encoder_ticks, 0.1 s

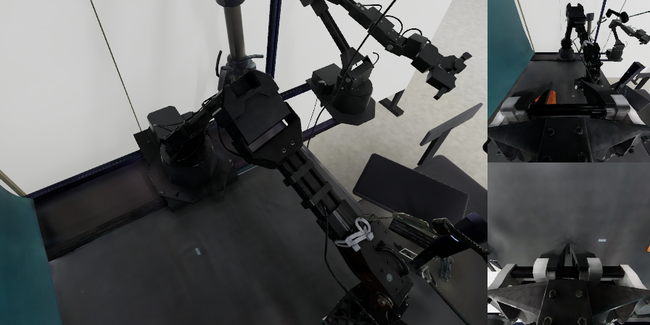R joints 14 37 -10 0 63 14, -122 8 20, 1 0 -100, 100 -1 1, 6. L joints -1 -55 69 -2 -15 1, -5 182 274, -2 -98 -21, -100 1 2, 66. Camera 123 11 689, -30 -52 -80, -86 51 0
2206,2469,1933,2052,2766,2212,6,2038,1424,2829,2028,1872,2054,66

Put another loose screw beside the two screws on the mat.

2207,2476,1937,2054,2752,2211,0,2038,1424,2829,2028,1872,2054,66
